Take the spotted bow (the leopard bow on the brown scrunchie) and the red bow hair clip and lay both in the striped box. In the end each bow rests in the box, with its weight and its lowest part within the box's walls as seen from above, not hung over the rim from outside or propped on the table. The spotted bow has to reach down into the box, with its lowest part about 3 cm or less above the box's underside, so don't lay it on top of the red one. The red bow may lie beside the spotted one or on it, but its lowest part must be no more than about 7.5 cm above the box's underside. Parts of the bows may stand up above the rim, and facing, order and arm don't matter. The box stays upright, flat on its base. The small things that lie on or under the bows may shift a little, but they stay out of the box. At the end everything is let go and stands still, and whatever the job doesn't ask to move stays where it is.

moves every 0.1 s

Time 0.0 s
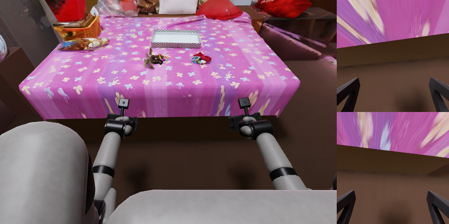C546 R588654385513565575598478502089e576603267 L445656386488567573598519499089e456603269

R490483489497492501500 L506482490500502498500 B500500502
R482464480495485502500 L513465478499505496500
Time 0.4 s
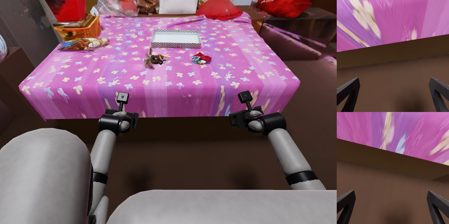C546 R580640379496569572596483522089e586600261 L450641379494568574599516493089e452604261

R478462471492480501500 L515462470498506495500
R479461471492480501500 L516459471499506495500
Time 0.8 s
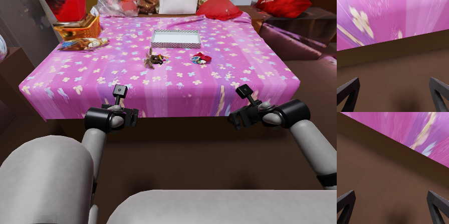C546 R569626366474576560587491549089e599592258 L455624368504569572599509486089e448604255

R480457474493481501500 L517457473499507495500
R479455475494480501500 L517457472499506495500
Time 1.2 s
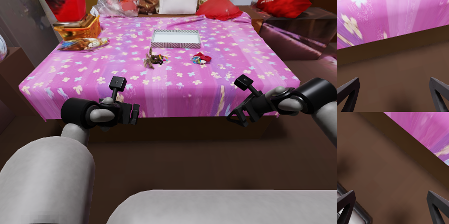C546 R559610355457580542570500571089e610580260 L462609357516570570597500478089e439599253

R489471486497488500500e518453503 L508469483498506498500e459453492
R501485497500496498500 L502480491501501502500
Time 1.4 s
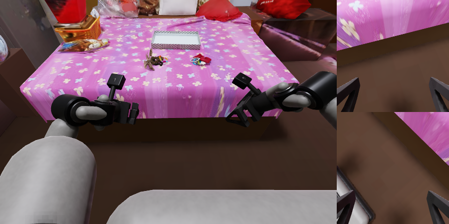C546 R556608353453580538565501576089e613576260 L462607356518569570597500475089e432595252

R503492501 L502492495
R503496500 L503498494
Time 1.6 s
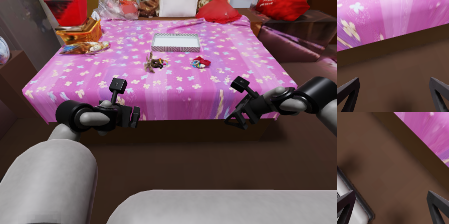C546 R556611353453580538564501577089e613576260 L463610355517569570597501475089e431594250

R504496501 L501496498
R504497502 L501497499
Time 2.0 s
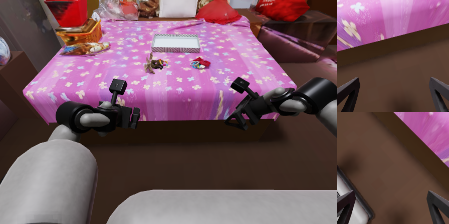C546 R556612353454580538564501576089e613576259 L463610354517569570597501476089e430594249

L502499499e501503502
L501498499
L501499499
Le501503502
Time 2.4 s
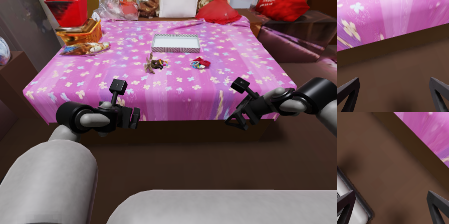C546 R557612353454580538565500576089e613576259 L463611354517569570597501475089e430594249

B505499500
L500498500 B510499500
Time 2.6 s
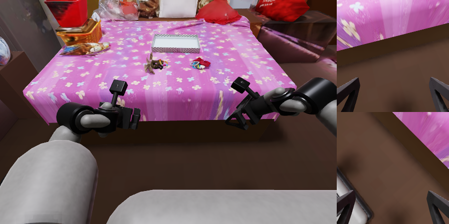C546 R557612353455580539565500576089e613576260 L463611354517569570597501475089e431594249

L500498501 B515498500
B518498500
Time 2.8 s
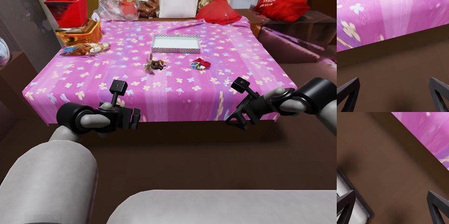C546 R557612353455580539565500576089e613576259 L463611354517569570597501475089e430594249

B519497500
B519497501
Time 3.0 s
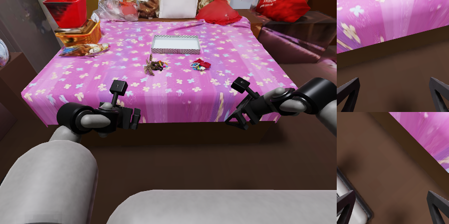C546 R557612353455580539565500576089e613576259 L463611354517569570597501475089e430594249

B519497501
B519497500
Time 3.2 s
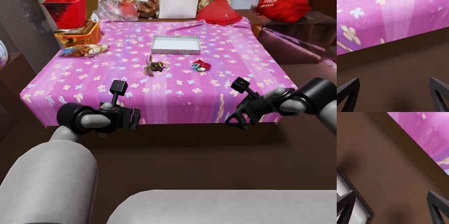C546 R557612353454580538565500576089e613576259 L463611354517569570597501475089e430594249

B520497500
B520497501
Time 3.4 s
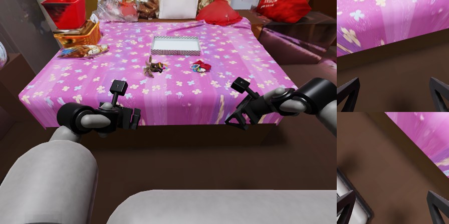C546 R557612353454580538565500576089e613576259 L463611354517569570597501475089e430594249

B520497501
B519497501
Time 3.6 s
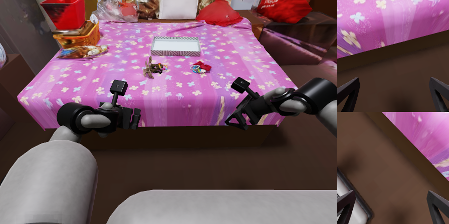C546 R557612353454580538565500576089e613576259 L463611354517569570597501475089e430594249

B519497501
B519497500
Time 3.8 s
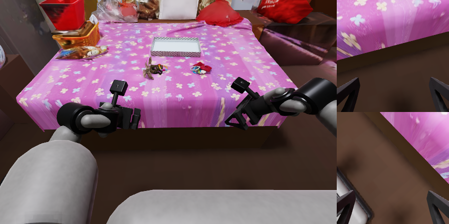C546 R557612353454580538565500576089e613576259 L463611354517569570597501475089e430594249

B519497500
B519497501
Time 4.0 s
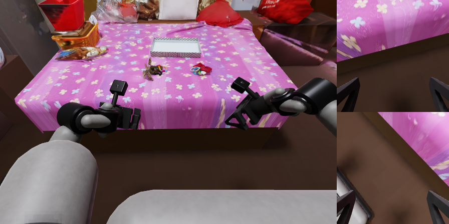C546 R557612353454580538565500576089e613576259 L463611354517569570597501475089e430594249

B519497501
B519497500
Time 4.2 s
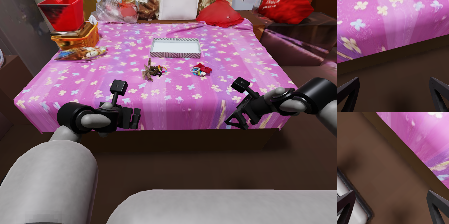C546 R557612353454580538565500576089e613576259 L463611354517569570597501475089e430594249

B519497500
B520497501
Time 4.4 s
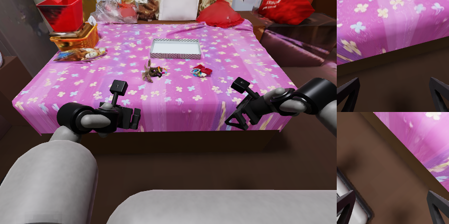C546 R557612353454580538565500576089e613576259 L463611354517569570597501475089e430594249

B520497501
B520497501
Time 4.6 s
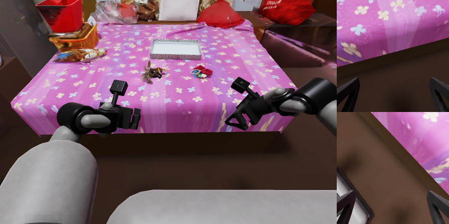C546 R557612353454580538565500576089e613576259 L463611354517569570597501475089e430594249

B520497501
B519497500
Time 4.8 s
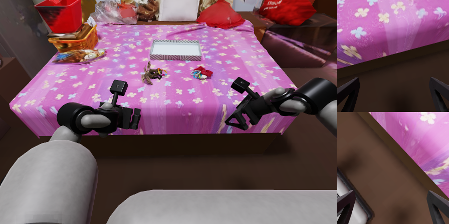C546 R557612353454580538565500576089e613576259 L463611354517569570597501475089e430594249

B519497500
B519497501
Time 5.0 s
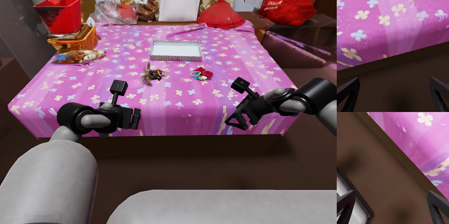C546 R557612353454580538565500576089e613576259 L463611354517569570597501475089e430594249

B519497501
B519497500
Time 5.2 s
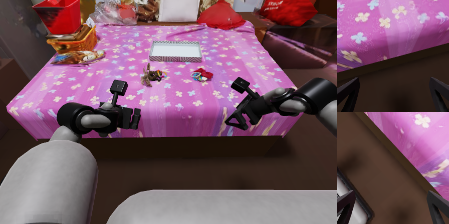C546 R557612353454580538565500576089e613576259 L463611354517569570597501475089e430594249

B519497500
B519497501
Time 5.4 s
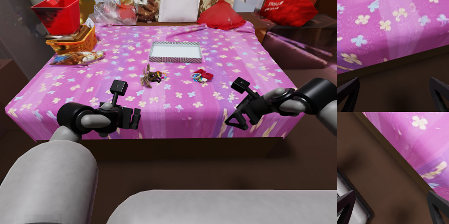C546 R557612353454580538565500576089e613576259 L463611354517569570597501475089e430594249

B519497501
B519497501
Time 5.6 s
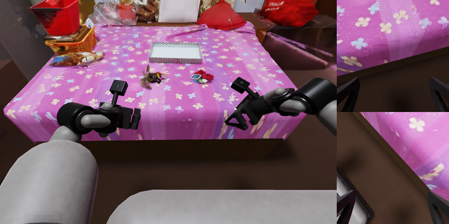C546 R557612353454580538565500576089e613576259 L463611354517569570597501475089e430594249

B519497500
B519497500
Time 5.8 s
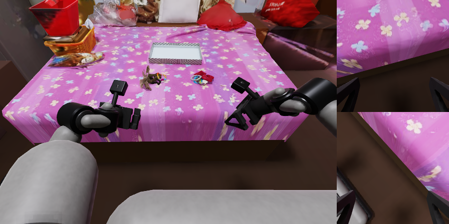C546 R557612353454580538565500576089e613576259 L463611354517569570597501475089e430594249

B520497500
B520497501
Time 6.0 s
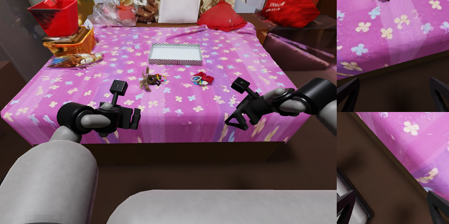C546 R557612353454580538565500576089e613576259 L463611354517569570597501475089e430594249

B520497501
B519497501
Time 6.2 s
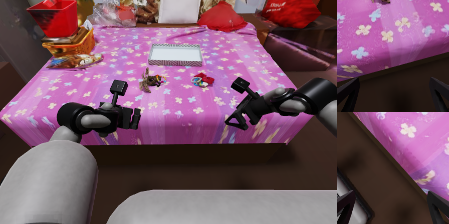C546 R557612353454580538565500576089e613576259 L463611354517569570597501475089e430594249

B519497500
B519497500
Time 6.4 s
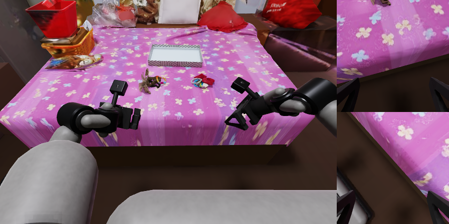C546 R557612353454580538565500576089e613576259 L463611354517569570597501475089e430594249

B519497501
B519497501
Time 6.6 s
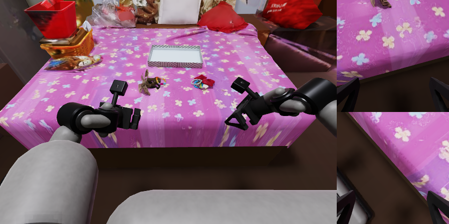C546 R557612353454580538565500576089e613576259 L463611354517569570597501475089e430594249

B519496500
B519496500
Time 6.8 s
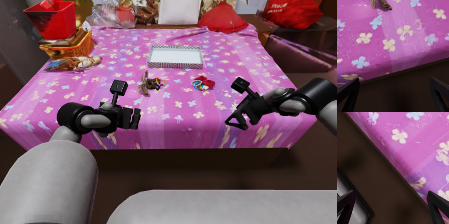C546 R557612353454580538565500576089e613576259 L463611354517569570597501475089e430594249

B519497501
B520497501
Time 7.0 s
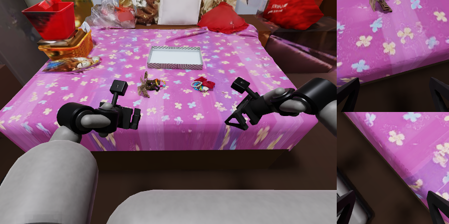C546 R557612353454580538565500576089e613576259 L463611354517569570597501475089e431594249

B520497501
B520497501
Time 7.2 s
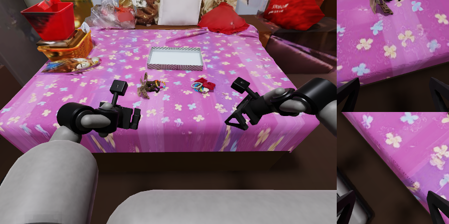C546 R557612353454580538565500576089e613576259 L463611354517569570597501475089e430594249

B519497500
B519497500
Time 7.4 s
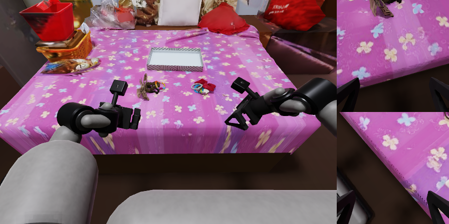C546 R557612353454580538565500576089e613576259 L463611354517569570597501475089e430594249

B519497501
B519497501
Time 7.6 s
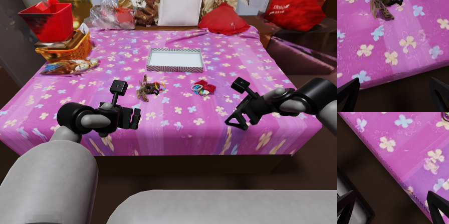C546 R557612353454580538565500576089e613576259 L463611354517569570597501475089e430594249

B519497501
B519497500
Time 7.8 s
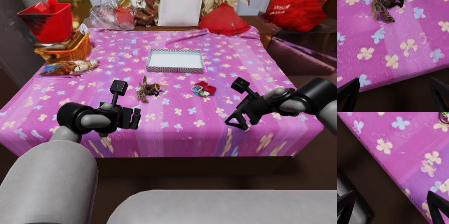C546 R557612353454580538565500576089e613576259 L463611354517569570597501475089e430594249

B519497500
B520497501
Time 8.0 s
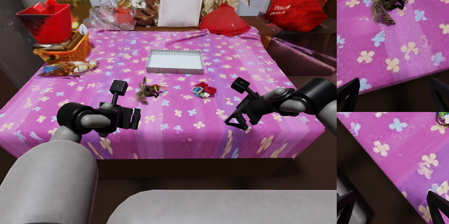C546 R557612353454580538565500576089e613576259 L463611354517569570597501475089e430594249

B520497501
B520497501
